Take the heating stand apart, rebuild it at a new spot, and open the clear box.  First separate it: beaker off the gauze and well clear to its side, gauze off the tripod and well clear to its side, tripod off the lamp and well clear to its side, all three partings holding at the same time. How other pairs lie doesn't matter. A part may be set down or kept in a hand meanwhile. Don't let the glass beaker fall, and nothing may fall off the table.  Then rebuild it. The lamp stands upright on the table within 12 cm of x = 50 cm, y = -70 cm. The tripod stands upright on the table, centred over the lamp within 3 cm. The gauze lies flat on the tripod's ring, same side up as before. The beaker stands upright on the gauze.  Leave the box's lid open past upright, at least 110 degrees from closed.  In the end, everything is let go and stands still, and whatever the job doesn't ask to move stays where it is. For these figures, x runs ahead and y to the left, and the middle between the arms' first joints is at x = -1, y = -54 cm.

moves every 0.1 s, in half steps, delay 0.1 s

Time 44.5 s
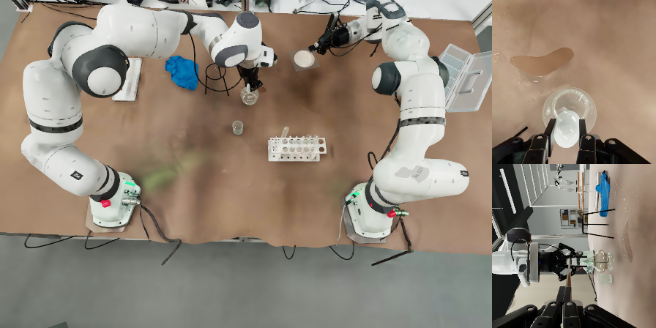C572 R574726457410500456500600500003e637676382 L511739417505600503564500423028e413627357

L561498534
L537498519
L530500516
L529500517
L537504519
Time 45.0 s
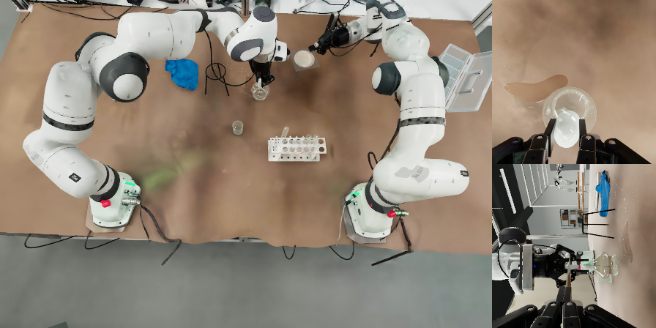C572 R574726457410500456500600500003e637676382 L523739423504600503564500423028e421638361

L526506511
L511508505
L499510502
L499516502
L502514501
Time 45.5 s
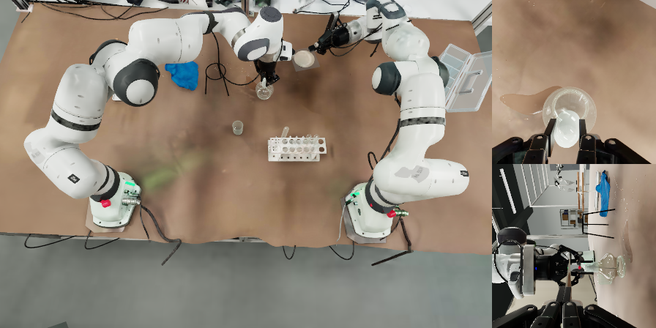C572 R574726457410500456500600500003e637676382 L527742425504600503564500423028e425645362

L502510501
L502510501
L502512501
L502508501
hold
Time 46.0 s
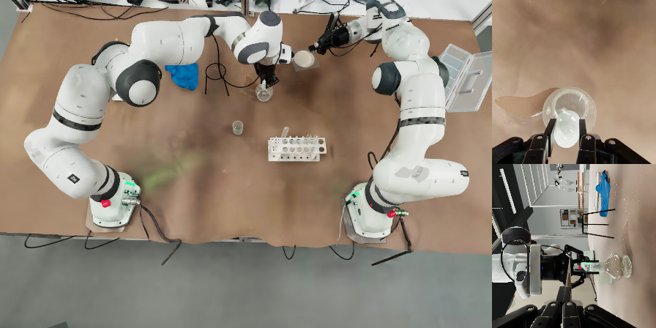C572 R574726457410500456500600500003e637676382 L527746425504600503564500423028e425646363

hold
hold
hold
hold
hold
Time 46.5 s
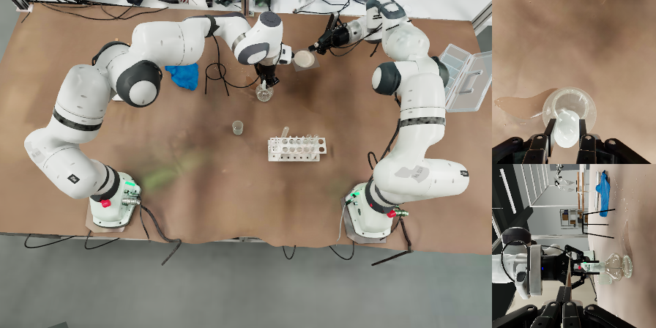C572 R574726457410500456500600500003e637676382 L527746425504600503564500423028e426646363

hold
L500498500500500500522
L500498500500500500522
L500476500499500502522
L499456497499500502514
L491424500498500499505
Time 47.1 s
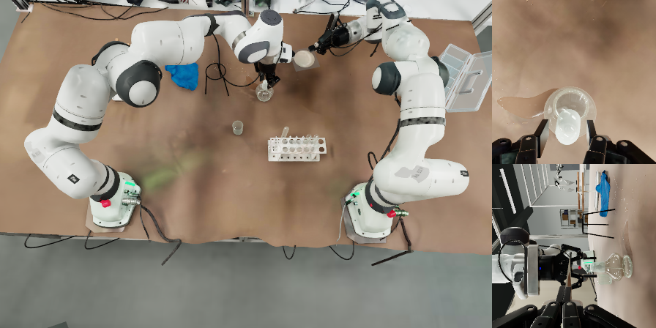C572 R574726457410500456500600500003e637676382 L527743425504600504564501423048e425645362

L484412501
L460436509
L445466510
L436496515
L435500516
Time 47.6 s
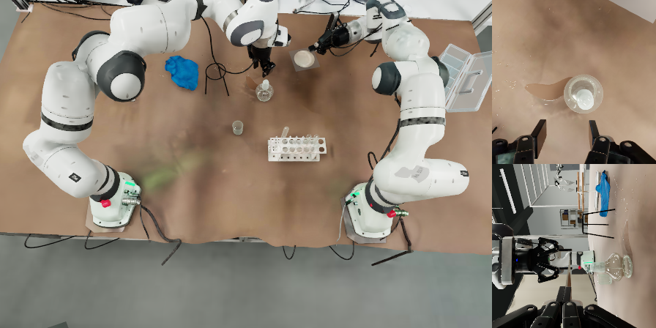C572 R574726457410500456500600500003e637676382 L519727428503600503564500423051e418635360

L434500515
L435502514
L435502514
L435502514
L435500514
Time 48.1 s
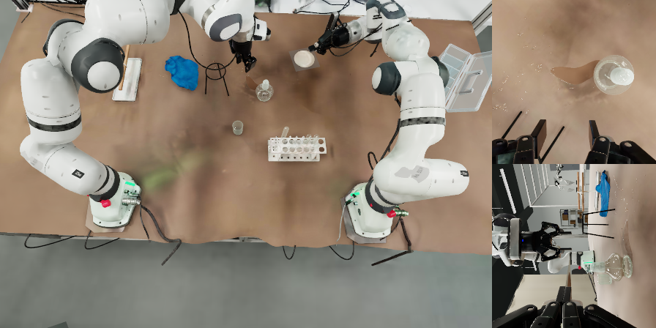C572 R574726457410500456500600500003e637676382 L501726433504600503564500423051e408625359

L434500515
L435500514
L436500515
L436500515
L439500514
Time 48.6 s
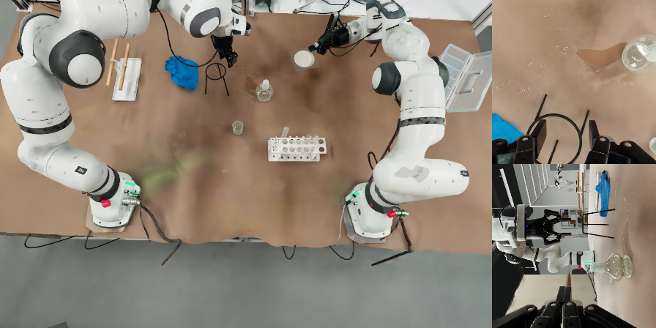C572 R574726457410500456500600500003e637676382 L483725439504600503564500423051e400619357

L462502508
L472502506
L473502504
L464502509
L470500505
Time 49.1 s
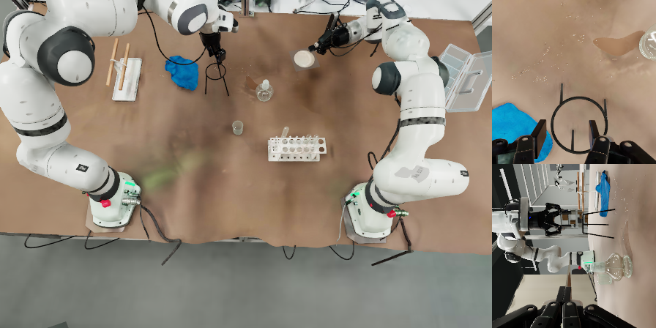C572 R574726457410500456500600500003e637676382 L472725442504600503564500423051e395616356

L488502501
L491502500
L487502503
L483502503
L486500502
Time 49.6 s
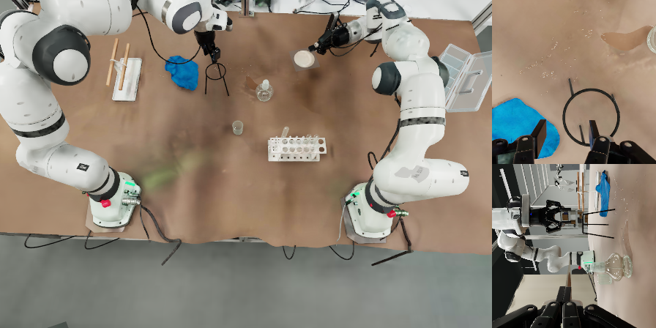C572 R574726457410500456500600500003e637676382 L468725443504600503564500423051e393615355

L488502501
L487502503
L493502501
hold
L502502496
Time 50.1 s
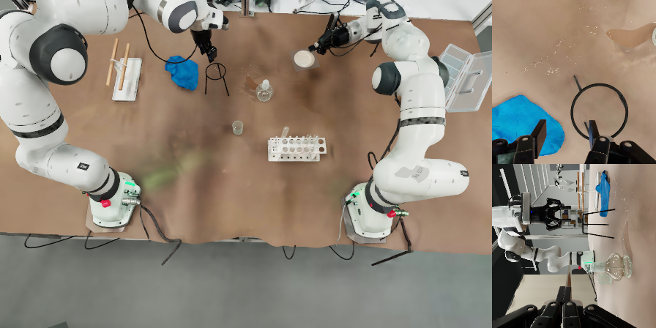C572 R574726457410500456500600500003e637676382 L465725444504600503564500423051e392614355

L502502496
hold
hold
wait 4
L500522500500500500484
L502540501500500500484
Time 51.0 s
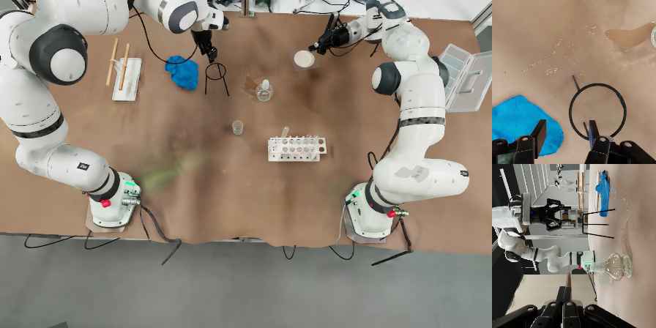C572 R574726457410500456500600500003e637676382 L465726443504600503564500423050e392614355

L503540504502500501486
L501528507
L501520503
L501524503
L501524503
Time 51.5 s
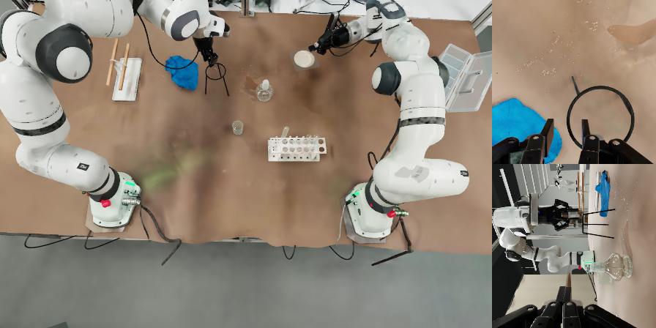C572 R574726457410500456500600500003e637676382 L466734443504600503564500423034e393617358

L500516504
L501514503
L501516503
L501514503
L500510504
